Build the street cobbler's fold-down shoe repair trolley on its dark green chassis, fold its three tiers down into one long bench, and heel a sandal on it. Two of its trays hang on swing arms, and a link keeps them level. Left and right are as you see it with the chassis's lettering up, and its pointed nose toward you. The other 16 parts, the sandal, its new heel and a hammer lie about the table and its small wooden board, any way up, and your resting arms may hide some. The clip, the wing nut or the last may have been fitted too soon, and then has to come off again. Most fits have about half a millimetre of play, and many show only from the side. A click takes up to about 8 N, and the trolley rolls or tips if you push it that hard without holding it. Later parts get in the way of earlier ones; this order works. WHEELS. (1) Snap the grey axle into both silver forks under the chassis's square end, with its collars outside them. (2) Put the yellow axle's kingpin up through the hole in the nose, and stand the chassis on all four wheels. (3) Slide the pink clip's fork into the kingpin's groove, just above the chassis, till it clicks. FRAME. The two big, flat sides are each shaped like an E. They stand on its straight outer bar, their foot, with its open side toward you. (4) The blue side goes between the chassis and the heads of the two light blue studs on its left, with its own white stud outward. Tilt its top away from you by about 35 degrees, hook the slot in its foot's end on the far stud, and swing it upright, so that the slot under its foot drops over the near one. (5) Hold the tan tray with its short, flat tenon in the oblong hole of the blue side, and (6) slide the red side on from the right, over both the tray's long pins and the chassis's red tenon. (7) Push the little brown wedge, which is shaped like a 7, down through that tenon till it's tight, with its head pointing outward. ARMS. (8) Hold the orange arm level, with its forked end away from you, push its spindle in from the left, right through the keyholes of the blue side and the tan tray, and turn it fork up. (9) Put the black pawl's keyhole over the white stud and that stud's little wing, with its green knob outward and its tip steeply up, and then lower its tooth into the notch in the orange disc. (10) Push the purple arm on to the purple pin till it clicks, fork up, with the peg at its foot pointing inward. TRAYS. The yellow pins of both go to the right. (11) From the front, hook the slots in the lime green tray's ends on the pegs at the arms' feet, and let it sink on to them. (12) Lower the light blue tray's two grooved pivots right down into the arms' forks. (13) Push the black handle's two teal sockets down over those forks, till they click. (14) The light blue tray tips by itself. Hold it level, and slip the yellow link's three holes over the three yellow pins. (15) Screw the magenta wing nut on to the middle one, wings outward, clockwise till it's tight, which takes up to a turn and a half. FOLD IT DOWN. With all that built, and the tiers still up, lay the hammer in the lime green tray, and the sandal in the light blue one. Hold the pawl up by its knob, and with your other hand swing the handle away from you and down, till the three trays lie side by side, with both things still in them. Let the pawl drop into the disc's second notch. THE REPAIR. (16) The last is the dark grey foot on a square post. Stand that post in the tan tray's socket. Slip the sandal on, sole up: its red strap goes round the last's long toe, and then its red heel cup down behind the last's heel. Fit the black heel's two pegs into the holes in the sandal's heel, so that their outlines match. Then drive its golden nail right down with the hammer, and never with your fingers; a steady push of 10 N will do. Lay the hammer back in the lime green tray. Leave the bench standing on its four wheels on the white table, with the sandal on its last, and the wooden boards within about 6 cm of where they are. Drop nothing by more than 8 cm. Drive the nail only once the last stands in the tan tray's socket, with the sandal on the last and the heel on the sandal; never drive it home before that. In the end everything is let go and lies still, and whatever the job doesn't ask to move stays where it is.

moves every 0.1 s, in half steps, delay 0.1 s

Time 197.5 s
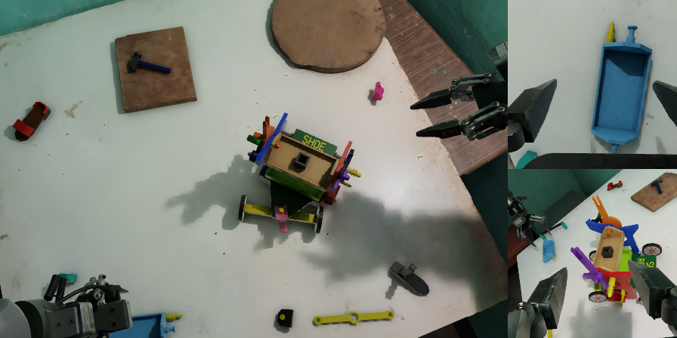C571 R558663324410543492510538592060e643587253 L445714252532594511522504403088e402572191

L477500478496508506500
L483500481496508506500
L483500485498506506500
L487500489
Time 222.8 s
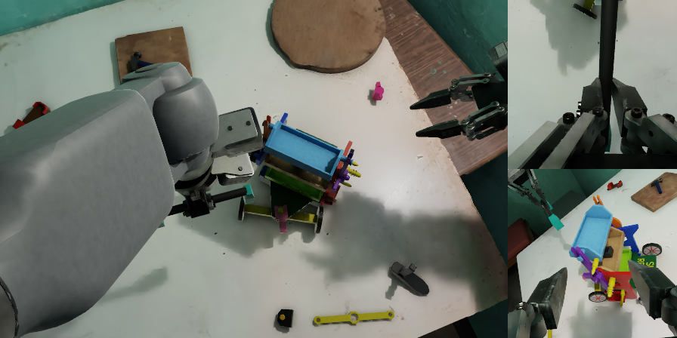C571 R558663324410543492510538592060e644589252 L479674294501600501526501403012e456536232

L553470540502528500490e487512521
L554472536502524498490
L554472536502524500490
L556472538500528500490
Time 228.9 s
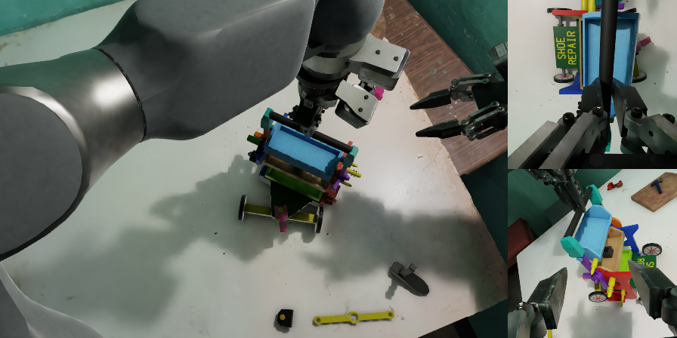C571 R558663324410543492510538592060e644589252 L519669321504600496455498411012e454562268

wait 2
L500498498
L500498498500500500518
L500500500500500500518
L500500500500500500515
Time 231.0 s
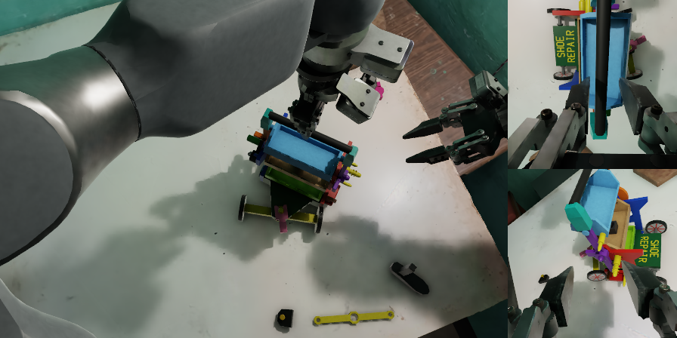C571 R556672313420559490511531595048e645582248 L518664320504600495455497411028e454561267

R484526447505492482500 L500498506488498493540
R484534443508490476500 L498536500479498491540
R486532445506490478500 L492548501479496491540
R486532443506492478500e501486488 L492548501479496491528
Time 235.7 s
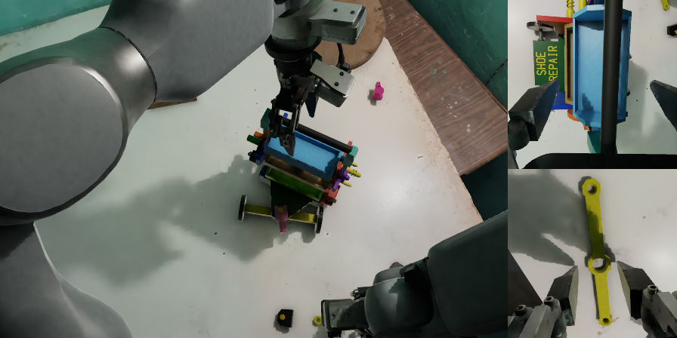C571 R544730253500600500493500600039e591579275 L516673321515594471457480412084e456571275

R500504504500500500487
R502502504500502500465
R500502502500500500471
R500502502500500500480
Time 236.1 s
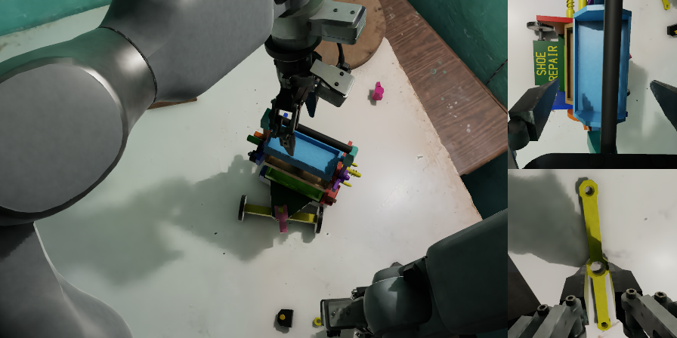C571 R544730253500600499493501600021e592580275 L516673321515594471457480412084e456571275

R500502504500500500480
R500500502500500500480
R500500502
hold
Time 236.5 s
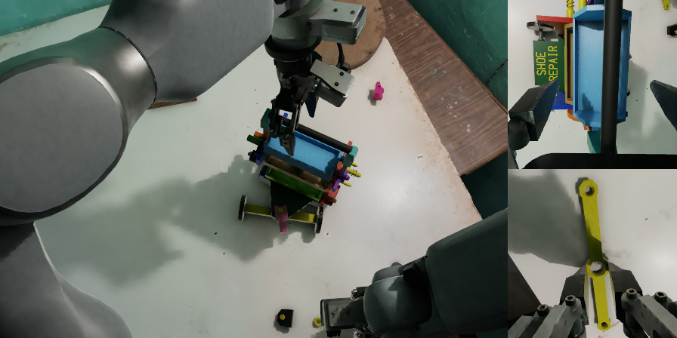C571 R544730253500600499492501600022e592579275 L516673321515594471457480412084e456571275

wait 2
R500492502
R500482502
R499446510502502506490
R499418518503504512490
R499400538508508525490
R501394550510510535490
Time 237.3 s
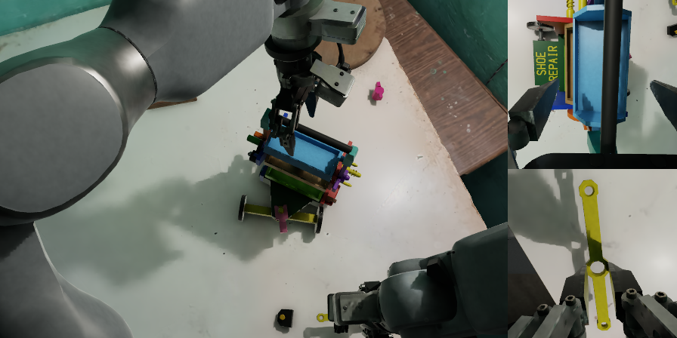C571 R544719255494600500494500600022e602571268 L516673321515594471457480412084e456571275

R508400555509512539490
R508408557509514539490e620458384
R508432555508514537490e605488403
R510454557510512535490
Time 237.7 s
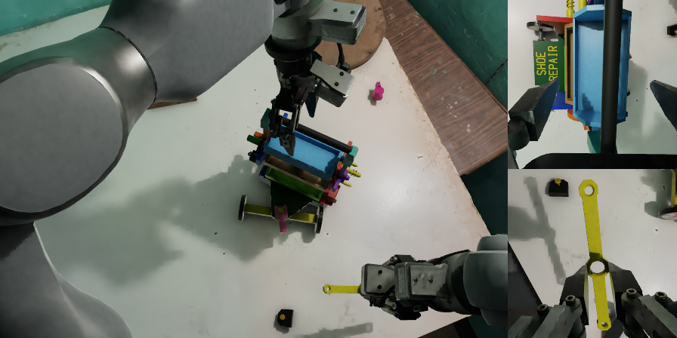C571 R544701265467594507502493600022e628562248 L516673321515594471457480412084e456571275

R508472555507514539490
R508478555505514538490
R510486553506514536490
R508492553506514536490
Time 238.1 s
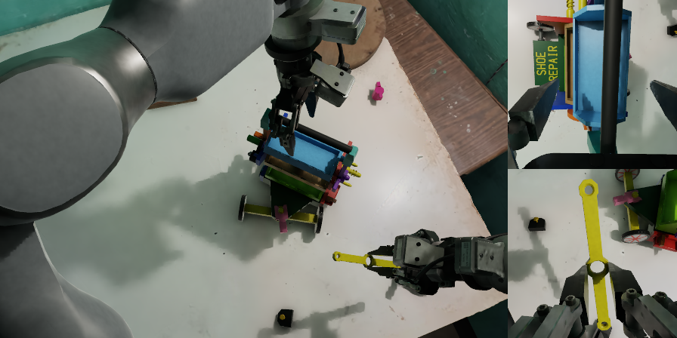C571 R544694276444581515511489599022e646570236 L516673321515594471457480412084e456571275

R509500551505514538490e564584468
R510504553506514536490e556586474
R511506551504514536490
R508506553505512538490
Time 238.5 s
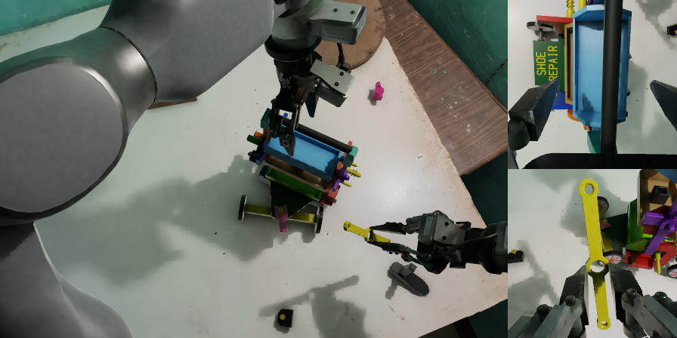C571 R545693285428565523521489597022e656583231 L516673321515594471457480412084e456571275

R510512553505512538490
R510520553506512534490
R510522553506512534490
R509524551506510536490e502590526
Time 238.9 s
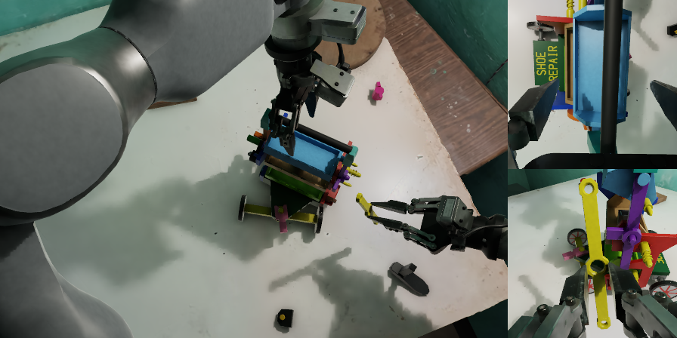C571 R546693297414538533532492594022e660598234 L516673321515594471457480412084e456571275

R509530547504510532490e503596520
R509528541504510528490
R504522530502508522490
R501518516501504510490e502550496
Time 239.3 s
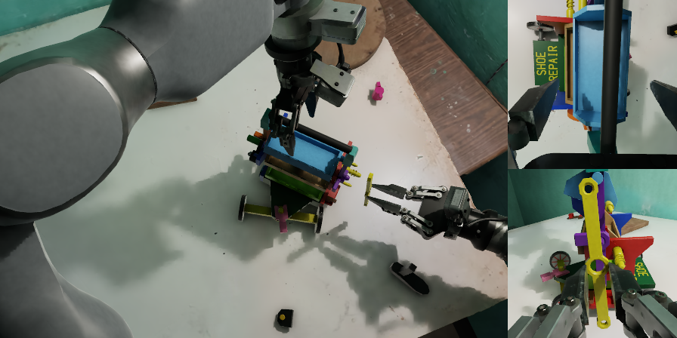C571 R547696306410516540540496592022e659613239 L516673321515594471457480412084e456571275

R501512514501502508490e507550484
R505504520503504514490
R503508520503504512490
R501510516501504510490
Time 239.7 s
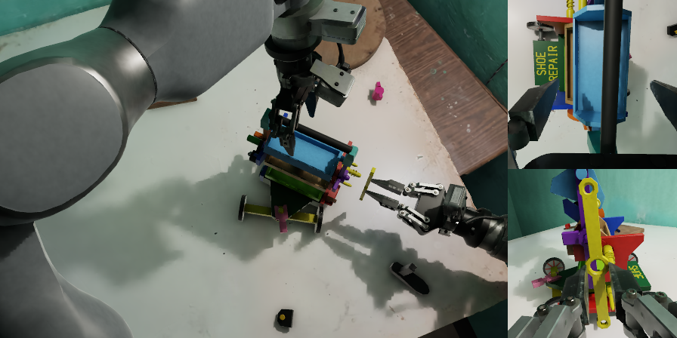C571 R547699309410509542542498591022e659623238 L516673321515594471457480412084e456571275

R501504514501504510490
R505504514501504510490
R505506516501504510490e502558470
R503504512502504506490e501540480
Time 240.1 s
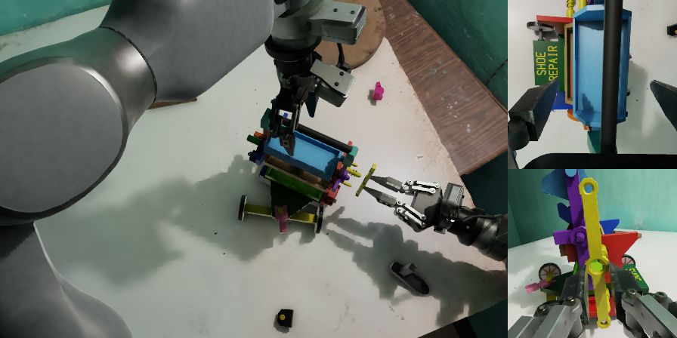C571 R547700312410502543543500590022e659632235 L516673321515594471457480412084e456571275

R504502506
hold
R502496502
R502496502
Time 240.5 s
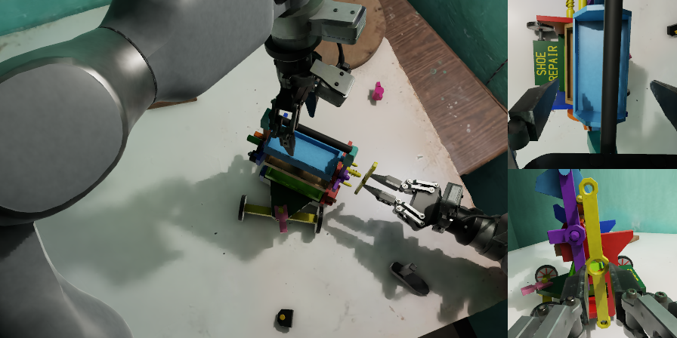C571 R547701312410501544544501590022e659636233 L516673321515594471457480412084e456571275

hold
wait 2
L502516496
L505530492498502502500
L503536488
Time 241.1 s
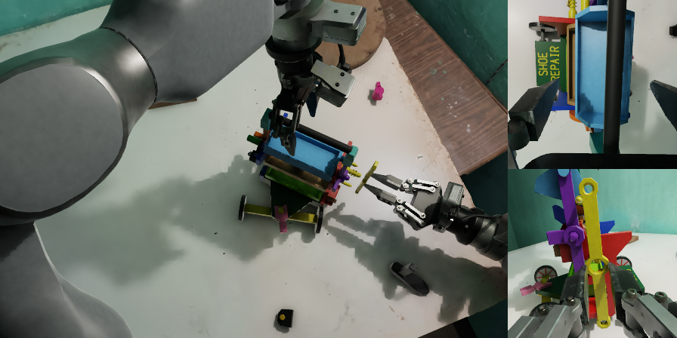C571 R547701313411501545545501589022e659636233 L517675321515595471457480412084e456571275

L503532492
L500516496
L500514494
L500516494
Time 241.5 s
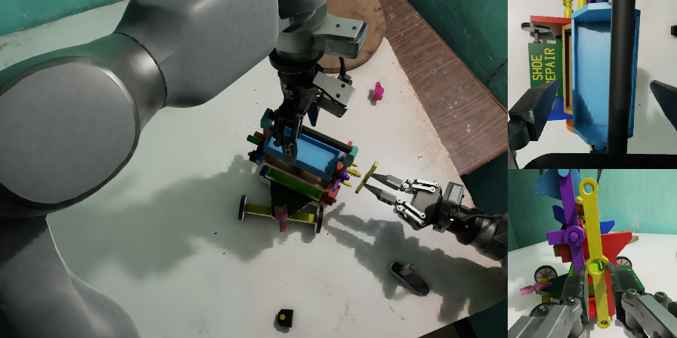C571 R547701313411501545545501589022e659636233 L518679320515594470456479412084e457573276

L499518492
L498516494
L500516494
L500516494
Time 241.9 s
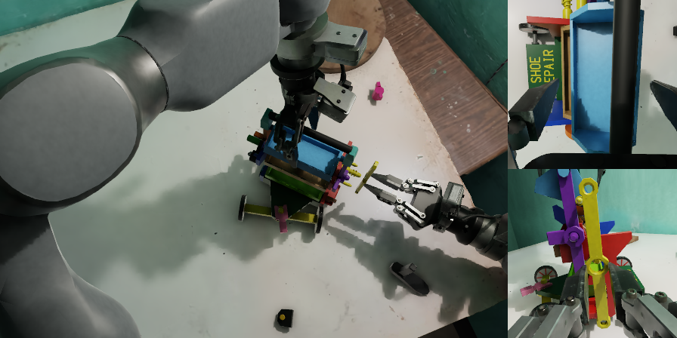C571 R547700313411501545545501589022e659636233 L518682319515594470456479413084e457574277

L498512494
L496506498498500502460
L496504500498500502460
L498502500500498500460
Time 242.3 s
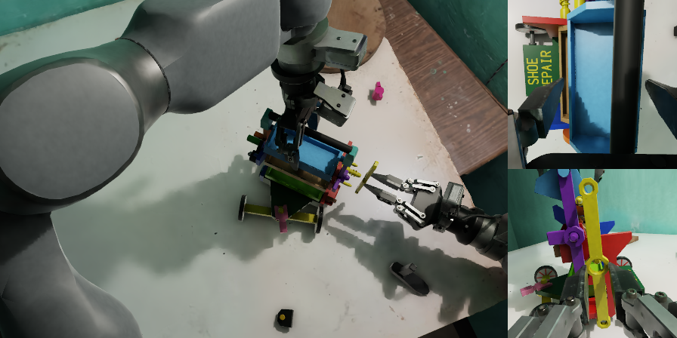C571 R547700313411501545545501589022e659636233 L518684318514594470456479413076e457574277

L498502500500498500460
L498502500500500500460
L498502500500500500460
hold
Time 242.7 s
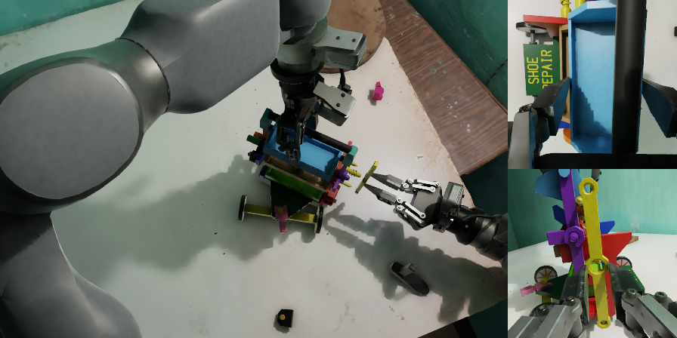C571 R547700313411501545545501589022e659636233 L518684318515594470457479412065e457574277

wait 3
L502500502510500495490
L504500504521500489490
L502500498523502490490
L502500496523502490490
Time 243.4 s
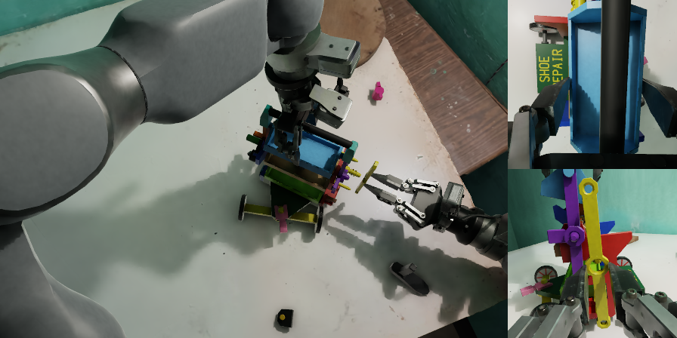C571 R547700313411501545545501589022e659636233 L518684320518596477457487411065e453573275

L502500496525502490490
L502500496525502488490
L502500496523502488490
L502500496523502490490
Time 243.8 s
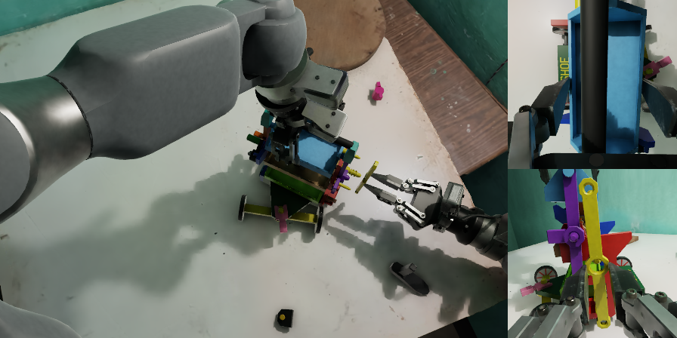C571 R547700313411501545545501589022e659636233 L519684321528596497456510411065e442569268

L502500494512502495490
L501500492e486504495
hold
hold
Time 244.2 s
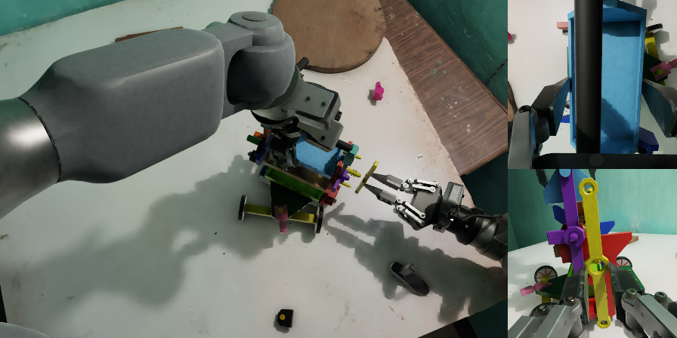C571 R547700313411501545545501589022e659636233 L520684321531595504455519412065e437569265

hold
hold
R496500502
R494500504498498502490
R492500503
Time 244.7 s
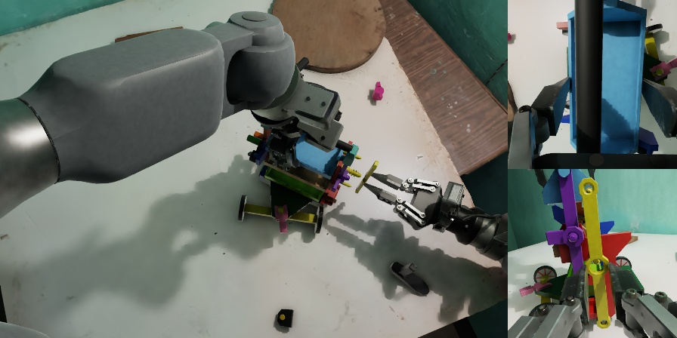C571 R547700313411501545545501589022e659636233 L520684321531595504455519412065e437569265

R491504507e499528484
R494504506e502532476
R498502506
R498504504
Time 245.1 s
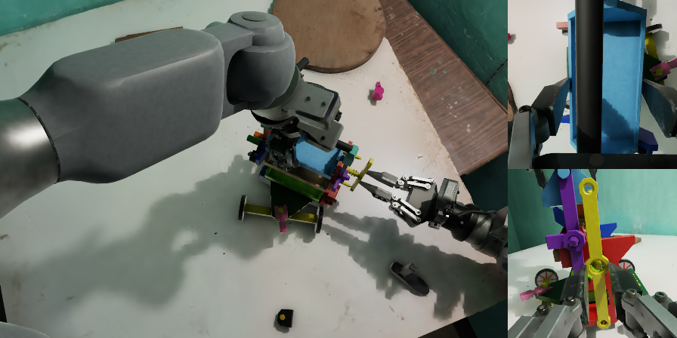C571 R545700314410500544544501590022e659639231 L520684321531595504455519412065e437569265

R496504502
R494504502e499522486
R492504501e499528482
R496502504
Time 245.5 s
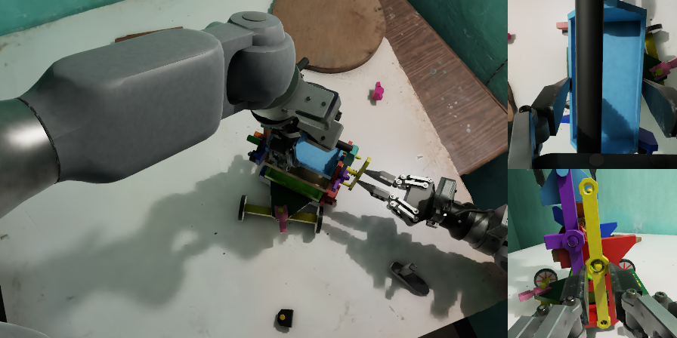C571 R544700314410500544544501590022e659642230 L520684321531595504455519412065e437569265

R496504502
R496504502
R494504502e497520488
R494502502e497524486
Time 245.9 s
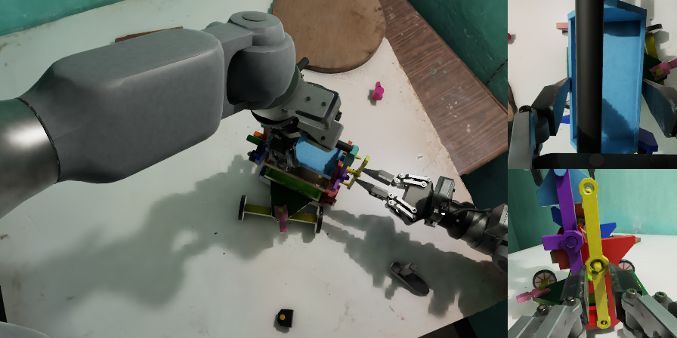C571 R544700315410500544544501590022e659644229 L520684321531595504455518412065e437569265

R496502504
R494502502
R494502502
R496502502
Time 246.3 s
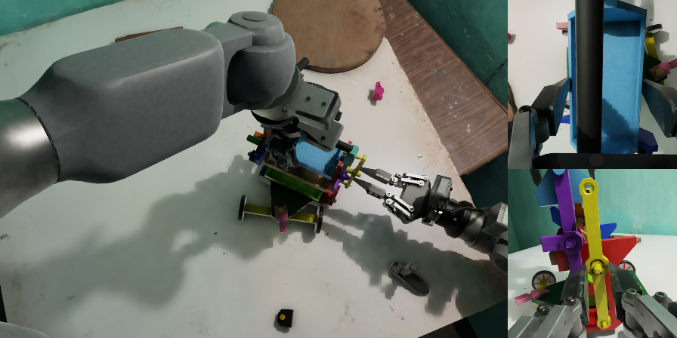C571 R543700315410500544544502590022e658646227 L520684321531595504455518412065e437569265

Re499514492
Re499512492
hold
hold
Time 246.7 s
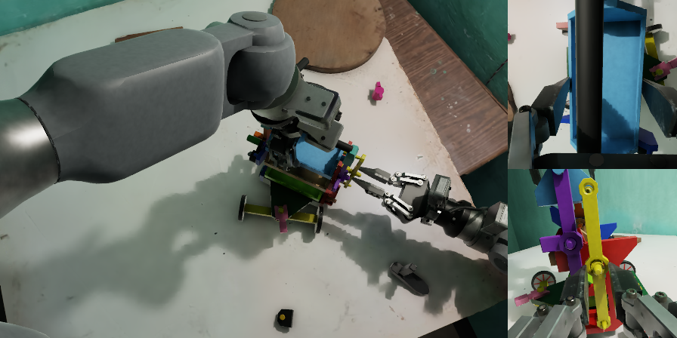C571 R542700315410500544544502590022e658647226 L520684321531595504455518412065e437569265

hold
hold
hold
hold
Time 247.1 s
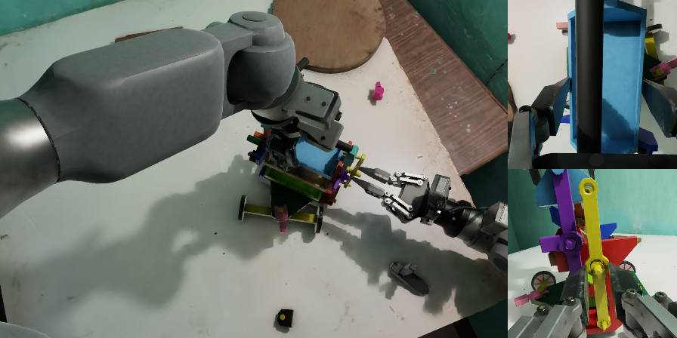C571 R542700316410500544544502590022e658648226 L520684321531595504455518412065e437569265

hold
R496502502
R492502503500498496490
R492500503
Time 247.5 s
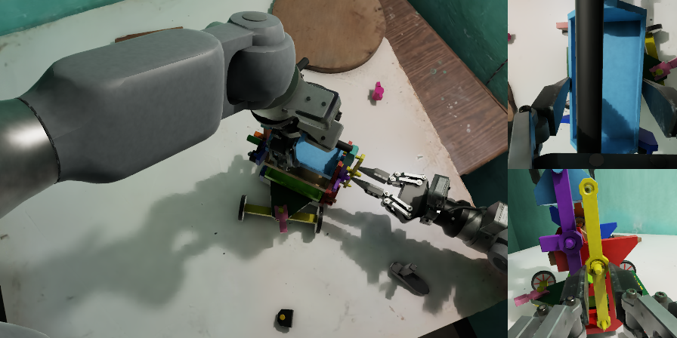C571 R542701316410501544544502590022e658648226 L520684321531595504455518412065e437569265

R494498504e497514492
R494500502e497518490
R496498502
R496500502
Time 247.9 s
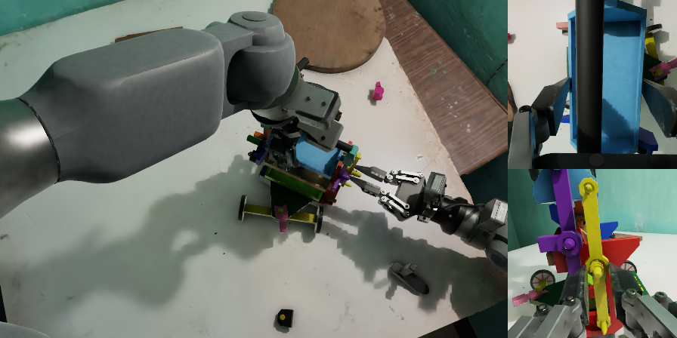C571 R541701316410502543543501590022e658650225 L520684321531595504455518412065e437569265

R494500502
R496500502
Re498510494
Re498510494
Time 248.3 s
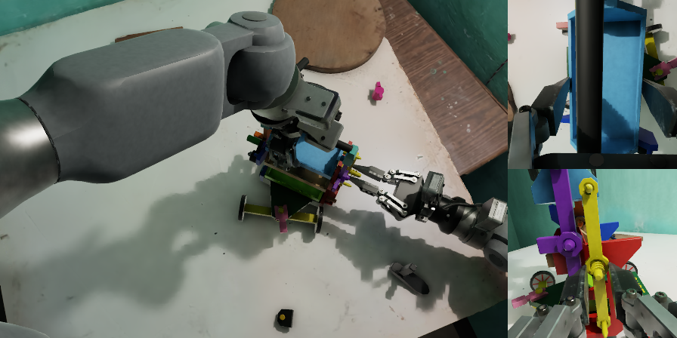C571 R540700317410502543543501590022e657650226 L520684321531595504455518412065e437569265

hold
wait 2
R498500502
R496500502
R496500502
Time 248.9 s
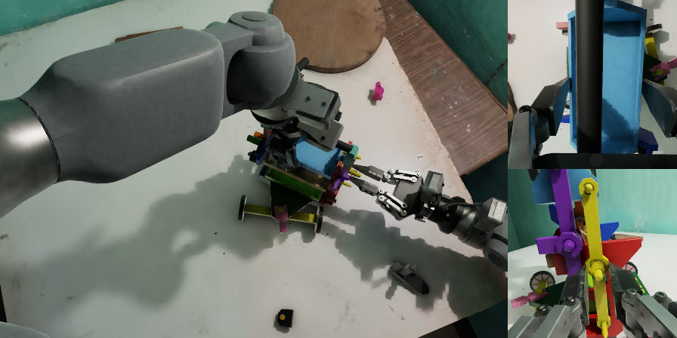C571 R540700317410502543543501590022e657651225 L520684321531595504455518412065e437569265

R496500502
R496500502e496514494
Re496512494
hold
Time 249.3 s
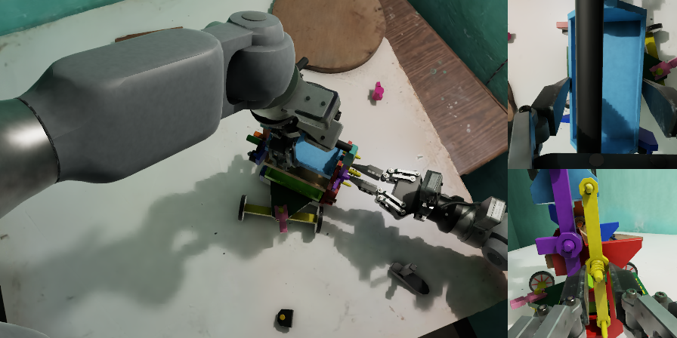C571 R539700317410502543543501590022e657652225 L519684321531595504456519412065e437569265

hold
hold
R498500500500500502514
R498500500500500502512
R500500500500500500510
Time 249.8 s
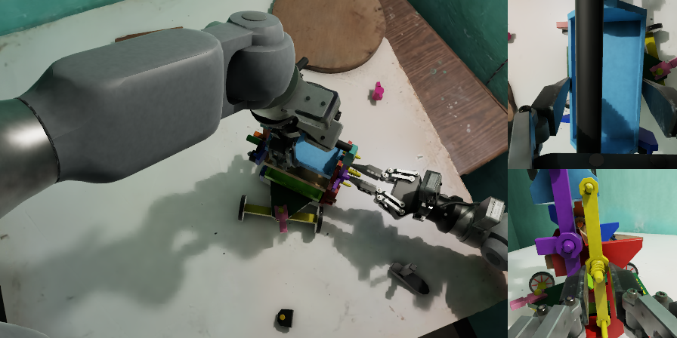C571 R539701317410501543543501590026e656653224 L519684321531595504456519412065e437569265

hold
hold
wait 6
R512500495
R525500488
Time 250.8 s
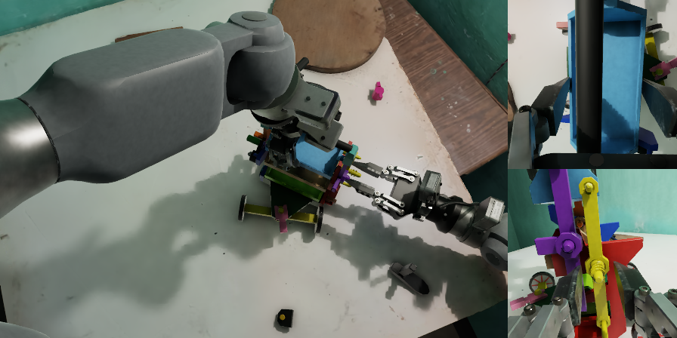C571 R539701317410501543543501590032e656653224 L519684321531595504455519412065e437569265

R550500479498500496500
R562502472497498492500
R560502478499498490500e523476457
R553504484497496480530e523468459
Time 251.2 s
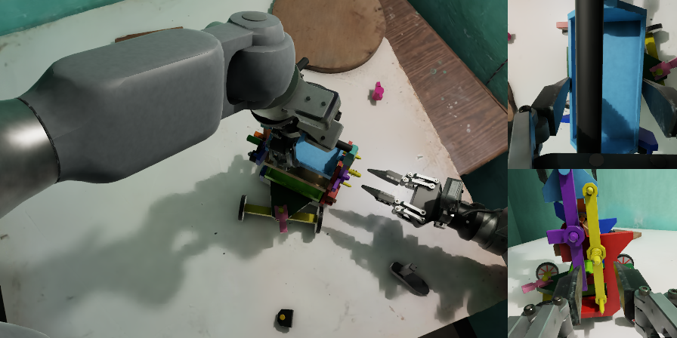C571 R548700313409505542542500591032e661647219 L519684321531595504455518412065e437569265

R551502485496494468530
R550496495496492464522
R546490503496492464507
R537490517498492464500
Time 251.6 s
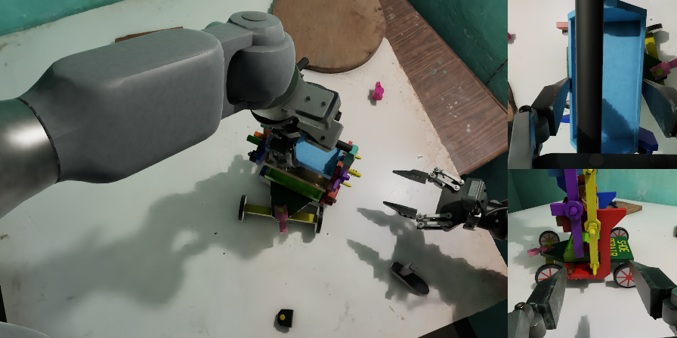C571 R559703310411527537537495593061e665639213 L519684321531595504455518412065e437569265

R530488526498492464500
R522488536498492464500
R519488541498492464500
R513486547498490466500
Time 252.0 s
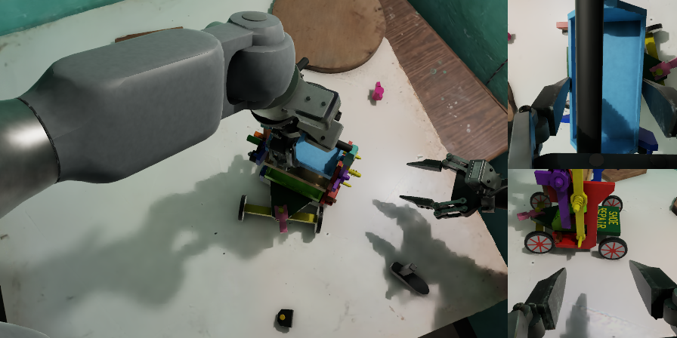C571 R565704314420553530529489595061e666634216 L519684321531595504455518412065e437569265

R512488553498490466500
R510488559498492464500e473512568
R508490559498492464500e469510574
R500488562498492468500
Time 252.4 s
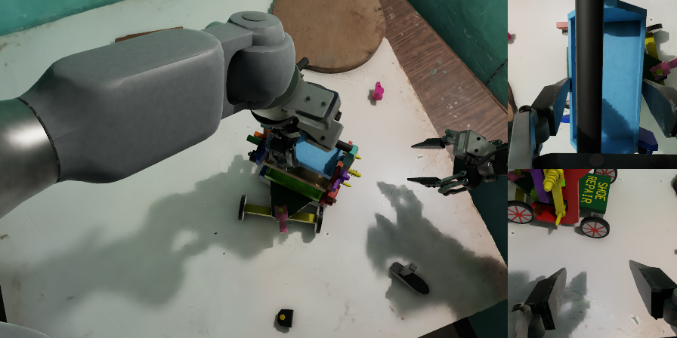C571 R569704323436573523518485597061e662635228 L519684321531595504455518412065e437569265

R501492566496492466500
R501498568496492464500
R499498572496492464500
R495502574496492466500
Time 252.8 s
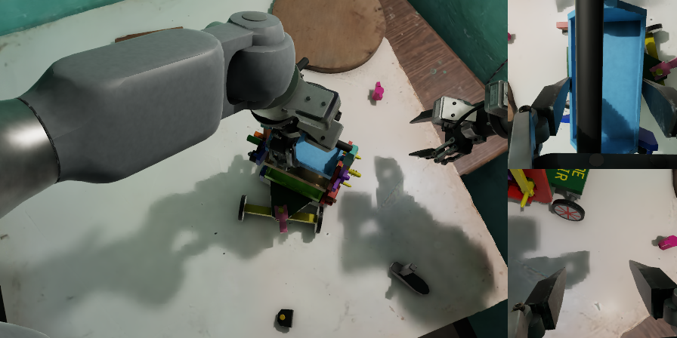C571 R570704335456588518508485598061e652633246 L519684321531595504455518412065e437569265

R491504578496492466500
R492504554496496478500
R488506553497496482500
R493514566498496478500
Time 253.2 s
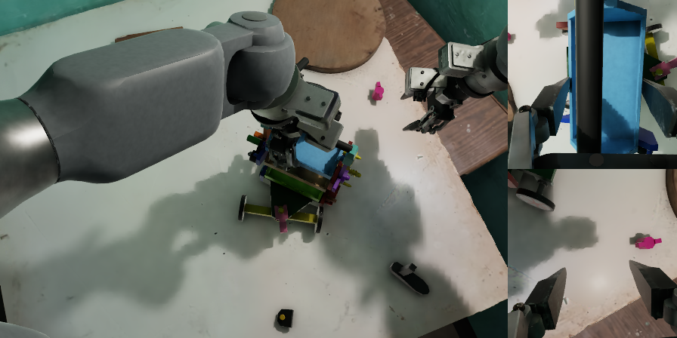C571 R569704348474596513500486599061e638628262 L519684321531595504455518412065e437569265

R481512569498496478500
R487506547499498484500
R495506540499498486500e439472536
R497508538497498488500e438470534
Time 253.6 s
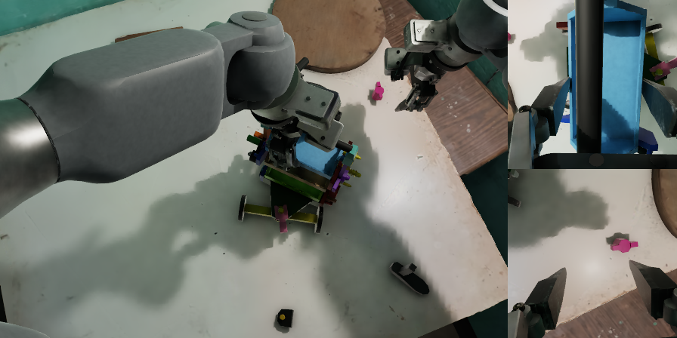C571 R566707358486598512496488599061e623624273 L519684321531595504455518412065e437569265

R495506538499498486500
R498504530499498488500
R498504522499498492500
R499502520
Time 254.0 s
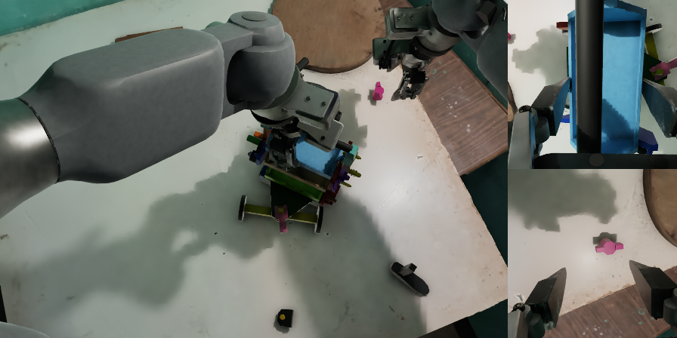C571 R565708365493599510493489599061e612621278 L519684321531595504455518412065e437569265

R501502518500500494500
R499504516500500494500e465486512
R497504514498500494500e463484511
R505502516499500492500
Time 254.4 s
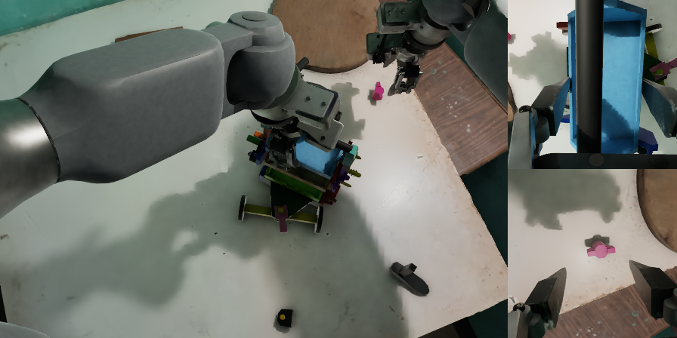C571 R564709368496599510492490599061e606620280 L519684321531595504455518412065e437569265

R501500512
R500500506
hold
hold
